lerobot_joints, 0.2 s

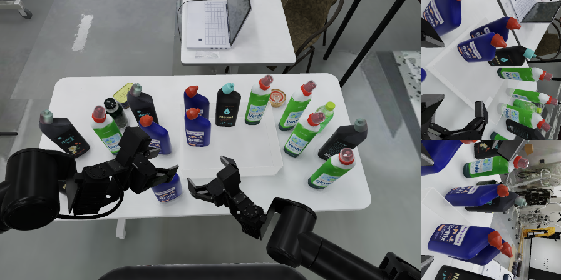R joints -11 -41 54 -117 -38 15 -23, 427 -8 166, 78 54 -32, 58 -82 1, 106. L joints -40 64 -54 -134 85 44 27, 410 89 244, 54 -53 -66, -70 -72 1, 63. Camera 146 -7 851, 47 -3 -88, -2 -100 2
{"right_j1.pos": -10.7, "right_j2.pos": -41.1, "right_j3.pos": 54.5, "right_j4.pos": -117.4, "right_j5.pos": -38.3, "right_j6.pos": 15.0, "right_j7.pos": -22.8, "right_grip.pos": 100, "left_j1.pos": -39.9, "left_j2.pos": 64.1, "left_j3.pos": -53.5, "left_j4.pos": -133.9, "left_j5.pos": 85.1, "left_j6.pos": 44.5, "left_j7.pos": 27.3, "left_grip.pos": 59}

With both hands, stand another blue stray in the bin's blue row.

{"right_j1.pos": -9.7, "right_j2.pos": -39.8, "right_j3.pos": 57.1, "right_j4.pos": -116.4, "right_j5.pos": -35.5, "right_j6.pos": 13.2, "right_j7.pos": -21.7, "right_grip.pos": 100, "left_j1.pos": -39.7, "left_j2.pos": 66.7, "left_j3.pos": -53.3, "left_j4.pos": -134.6, "left_j5.pos": 83.1, "left_j6.pos": 43.9, "left_j7.pos": 22.7, "left_grip.pos": 58}
